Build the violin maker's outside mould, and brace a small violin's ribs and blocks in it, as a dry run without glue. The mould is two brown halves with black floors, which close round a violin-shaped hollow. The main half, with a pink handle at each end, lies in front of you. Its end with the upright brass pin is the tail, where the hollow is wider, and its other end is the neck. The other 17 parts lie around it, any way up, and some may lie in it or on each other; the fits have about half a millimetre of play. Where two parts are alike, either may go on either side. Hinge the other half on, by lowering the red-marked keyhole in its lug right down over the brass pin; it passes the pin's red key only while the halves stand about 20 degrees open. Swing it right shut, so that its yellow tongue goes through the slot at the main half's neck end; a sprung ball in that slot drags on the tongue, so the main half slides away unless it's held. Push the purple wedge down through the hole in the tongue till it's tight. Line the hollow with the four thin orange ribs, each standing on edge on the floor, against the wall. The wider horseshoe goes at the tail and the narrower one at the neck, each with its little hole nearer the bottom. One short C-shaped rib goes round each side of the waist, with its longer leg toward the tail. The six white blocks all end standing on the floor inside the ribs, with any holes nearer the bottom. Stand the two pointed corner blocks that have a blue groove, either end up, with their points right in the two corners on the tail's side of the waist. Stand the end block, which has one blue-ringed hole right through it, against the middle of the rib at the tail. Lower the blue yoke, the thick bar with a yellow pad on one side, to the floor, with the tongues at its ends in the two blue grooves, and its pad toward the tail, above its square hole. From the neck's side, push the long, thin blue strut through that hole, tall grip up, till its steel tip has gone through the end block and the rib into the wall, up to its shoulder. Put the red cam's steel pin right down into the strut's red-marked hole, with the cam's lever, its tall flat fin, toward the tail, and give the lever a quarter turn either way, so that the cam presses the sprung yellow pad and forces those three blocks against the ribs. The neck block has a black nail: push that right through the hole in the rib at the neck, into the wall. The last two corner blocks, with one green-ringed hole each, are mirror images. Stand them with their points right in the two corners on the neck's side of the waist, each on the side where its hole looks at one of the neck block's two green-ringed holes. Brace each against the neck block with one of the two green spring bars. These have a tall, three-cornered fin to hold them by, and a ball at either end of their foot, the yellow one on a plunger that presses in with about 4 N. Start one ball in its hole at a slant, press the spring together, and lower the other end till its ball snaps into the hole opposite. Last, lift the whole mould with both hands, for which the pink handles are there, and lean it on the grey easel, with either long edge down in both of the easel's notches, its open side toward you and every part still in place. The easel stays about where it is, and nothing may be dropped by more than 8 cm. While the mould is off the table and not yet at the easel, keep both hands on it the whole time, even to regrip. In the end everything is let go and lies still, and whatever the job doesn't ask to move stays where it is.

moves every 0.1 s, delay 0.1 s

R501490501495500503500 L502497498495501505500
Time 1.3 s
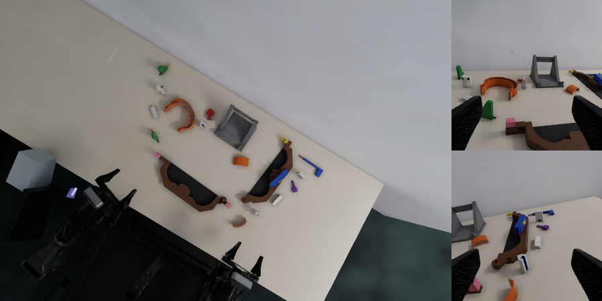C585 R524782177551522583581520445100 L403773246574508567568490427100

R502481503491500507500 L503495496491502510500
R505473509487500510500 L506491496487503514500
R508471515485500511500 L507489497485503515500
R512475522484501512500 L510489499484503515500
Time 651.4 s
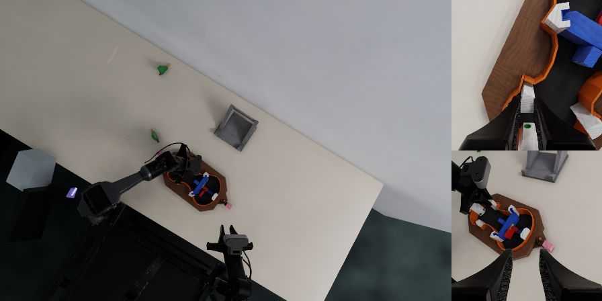C585 R500767202483572567595530493029 L456813261516599498484501401015

L506504499
L507502500
L507500500
L506500500
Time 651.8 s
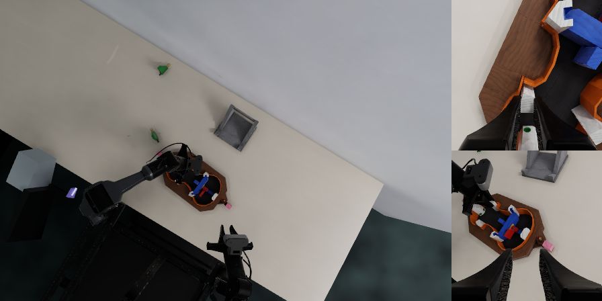C585 R500767202483572567595530493029 L456815261515599498484500401015

L505501500
L505501500
L504500499
L504500499
L504500499
L504501499
L503501499
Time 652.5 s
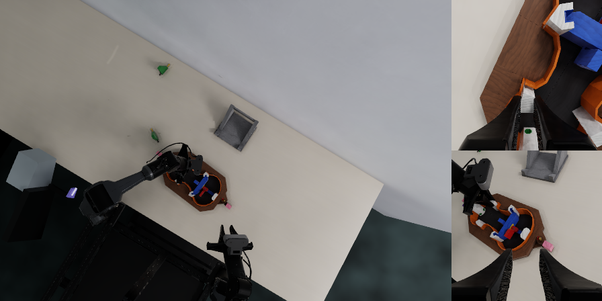C585 R500767202483572567595530493029 L457815261516599498484501401015

L503500499
L503500499
L502500499
L502500499
L502501499
L502500499
L502500499
L502501499
L502501499
L502500499
L502501499
L502501499
L502500499
L502500499
L502500499
L502501499
L502501499
L502500499
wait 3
L502500499
L502500499500498500490
L502500499
L502500499
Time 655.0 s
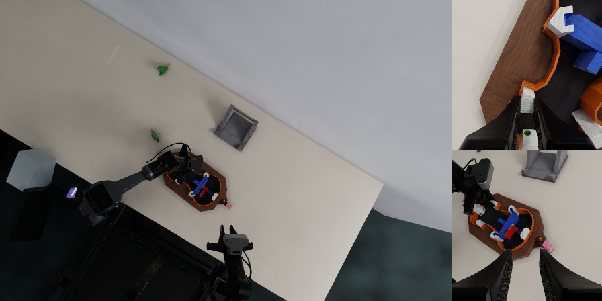C585 R500767202483572567595530493029 L457815261516599498484500401015

hold
hold
L501501500
hold
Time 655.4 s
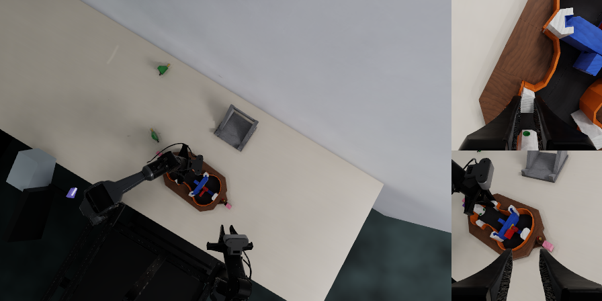C585 R500767202483572567595530493029 L457815261516599498486500401015

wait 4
L500500500
L499499500
hold
hold
L499500500500500500519
L499500500500500500519
L499500500500500500516
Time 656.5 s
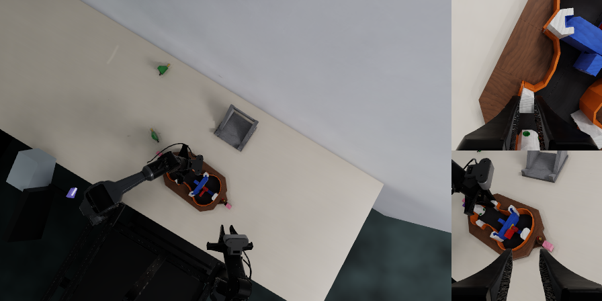C585 R500767202483572567595530493029 L458815261516599498486500401025

L499498501
L498498501
L498498502
L498498502
L498495502
L497493503
L496489503
L495484503
L494478502
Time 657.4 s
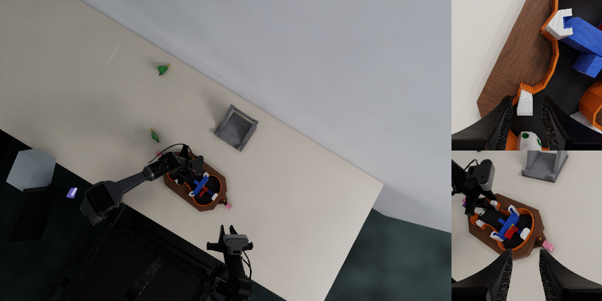C585 R500767202483572567595530493029 L458815260516599498485500401033

L494473502
L493474503
L493477503
L493484503
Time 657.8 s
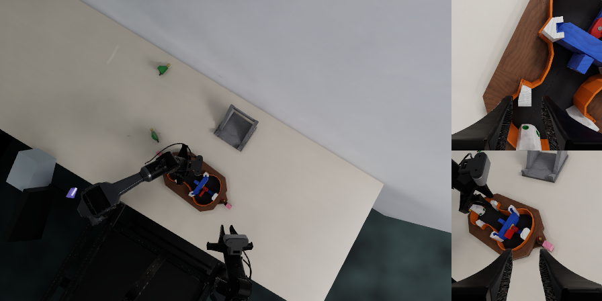C585 R500767202483572567595530493029 L458810260517598498485500401033

L494489503
L495491503
L495491504
L495492504
L495492503
L495492503
L495492503
L495492503
L495492503
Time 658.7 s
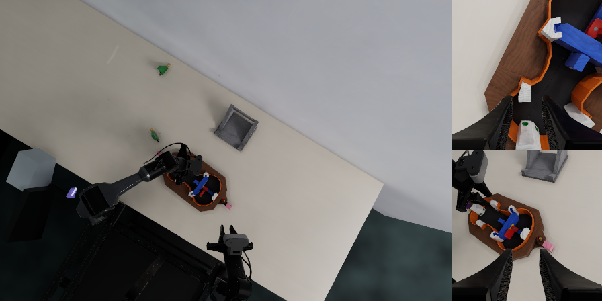C585 R500767202483572567595530493029 L457808260517598498485500401033

L496493503
L497496502
L499498501
hold
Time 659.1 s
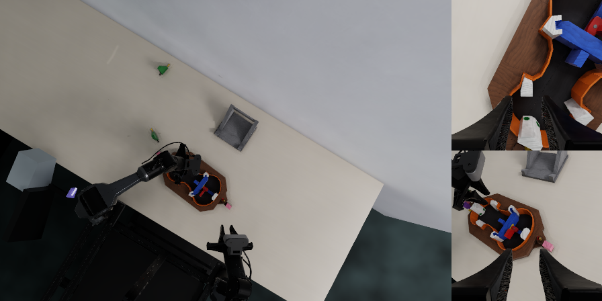C585 R500767202483572567595530493029 L456807261517599498485501401033

hold
L500492502499496499500
L501485504497491497500
L503483507494485495500
L505485508492481493500
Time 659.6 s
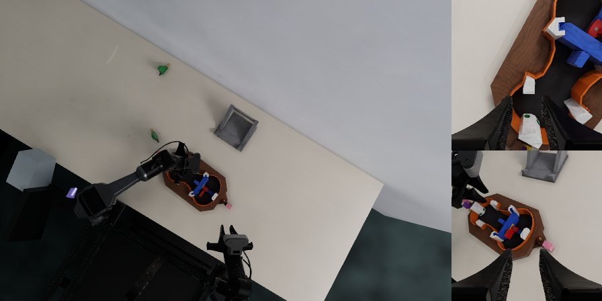C585 R500767202483572567595530493029 L456804262518598498491500400033

L506490508490478492500
L507493508489477492500
L508494510489477492496
L508494511489477492500
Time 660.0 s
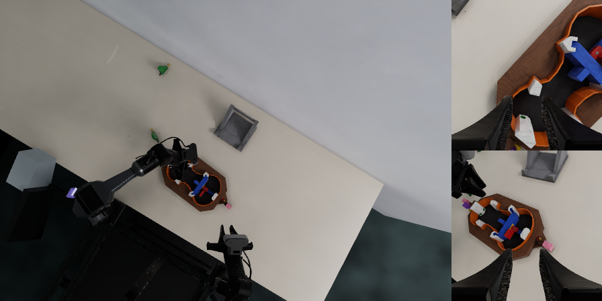C585 R500767202483572567595530493029 L457801265526596494514491401033

L508496512489478492500
L508498512489478493500
L509499514489477493500
L510500516489477492500
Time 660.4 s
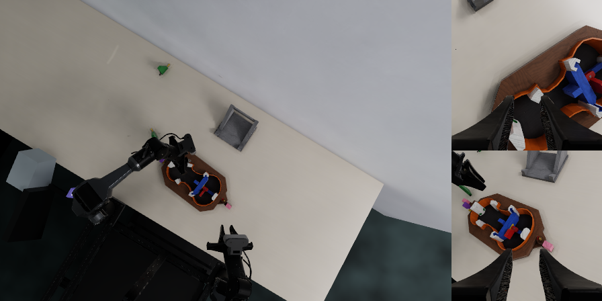C585 R500767202483572567595530493029 L458799269534594491536478409030

L510500518489476492500
L509500519489477492500
L509500520489477492500
L508500521489477492500
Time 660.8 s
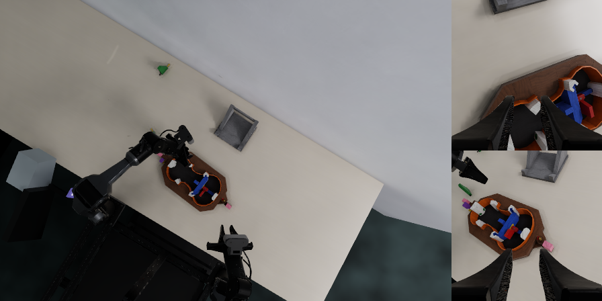C585 R500767202483572567595530493029 L460798274542590490555466424030

L508500522489476492500
L507500523489476492500
L506499524489477492500
L506500524489477492500
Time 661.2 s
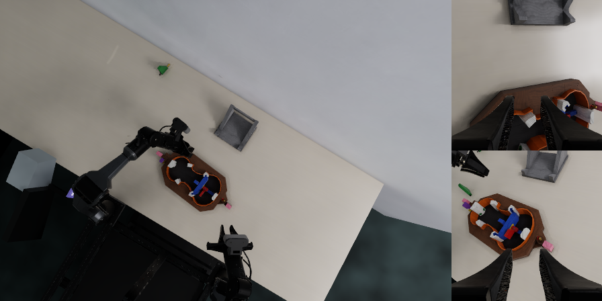C585 R500767202483572567595530493029 L461797280551586491569453444030

L505500525489477492500
L504500526489477492500
L503500527489477492500
L502500527489477492500
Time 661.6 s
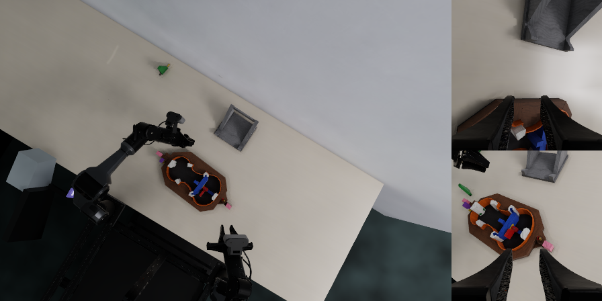C585 R500767202483572567595530493029 L461797287558581494576443468030

L501500528489477492500
L500500528489477492500
L499501529488477492500
L499501530488477492500
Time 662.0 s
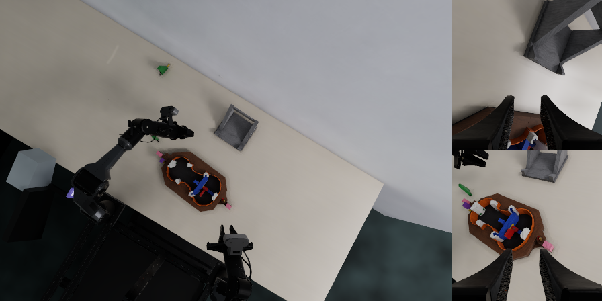C585 R500767202483572567595530493029 L460796294565576499576435495030

L498501531488477491500
L496501531489477491500
L495501531489477491500
L494502531488477492500
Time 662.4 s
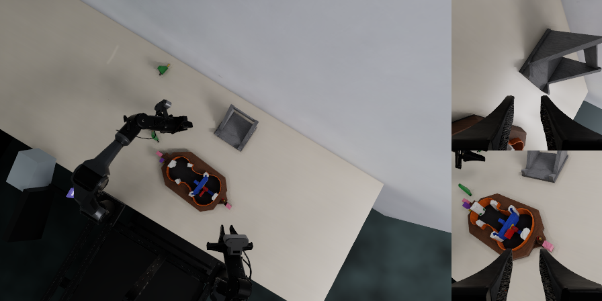C585 R500767202483572567595530493029 L459796301570572505570431518030

L493503531488477492500
L491503532488478491500
L490503532488478491500
L489503533488478491500
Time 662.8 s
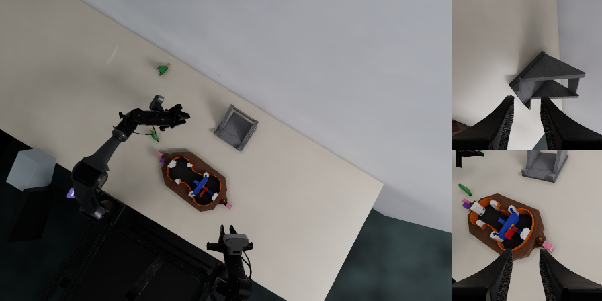C585 R500767202483572567595530493029 L456796311573567514555430545030

L488503533488477491500
L487504532488477490500
L486504532488478490500
L485505532488478490500
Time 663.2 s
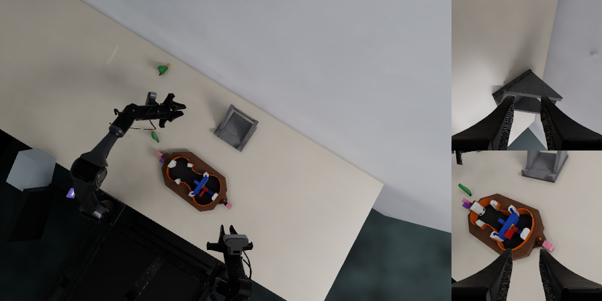C585 R500767202483572567595530493029 L452796320575562523536433565030

L484506532488478490500
L483506532488478490500
L481506532488478490500
L480506532488478490500
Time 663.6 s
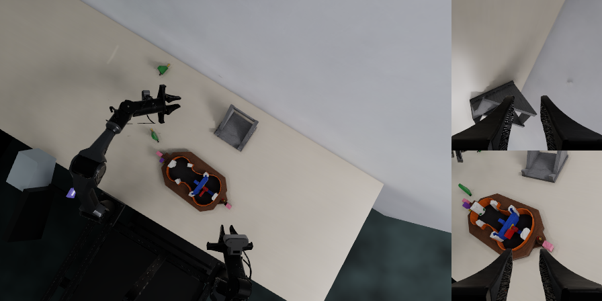C585 R500767202483572567595530493029 L447796329575558532513440579030

L479507532488478490500
L479508532488478489500
L477509531489478489500
L476509531489478489500
